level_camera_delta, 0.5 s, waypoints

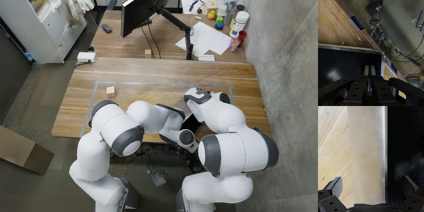R 199 1052 582, -33 88 33, 62 47 -63, 85. L 143 1167 426, 5 95 32, -68 26 -68, 1. Camera 1207, 0 87 50, 100 0 0

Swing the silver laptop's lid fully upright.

R466457532500500500501 L500505500500500500499
